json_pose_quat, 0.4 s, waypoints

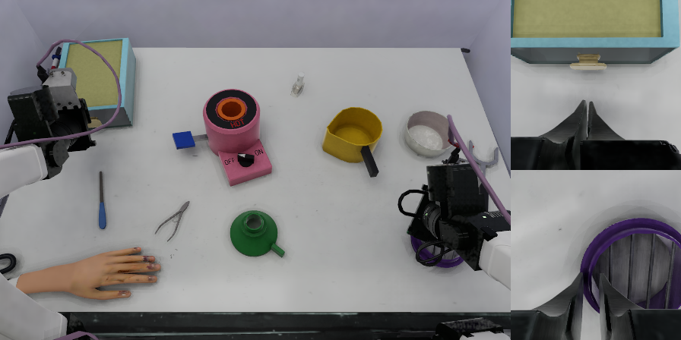R 236 -317 41, 52 -25 -82, -43 -90 0, 12. L 448 380 73, 81 10 -57, 12 -99 0, 0. Camera -35 16 727, 51 -1 -86, -1 -100 1
{"right": {"position": [0.236, -0.317, 0.041], "rotation": [0.067, 0.930, -0.210, 0.293], "gripper": 0.012}, "left": {"position": [0.448, 0.380, 0.073], "rotation": [0.028, -0.885, -0.051, -0.462], "gripper": 0.000}}

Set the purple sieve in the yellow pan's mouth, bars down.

{"right": {"rotation": [0.067, 0.930, -0.210, 0.294], "gripper": 0.010}}
